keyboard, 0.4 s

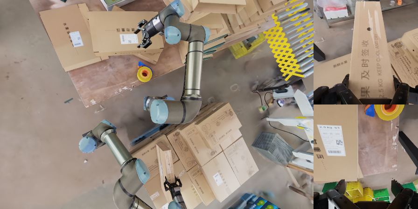R 41 788 460, -60 79 -14, 21 -1 -98, 88. L 356 1098 -543, -6 85 53, 99 -1 13, 74. Camera 1197, 21 97 7, 98 -21 0

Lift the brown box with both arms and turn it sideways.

L> f12 x41
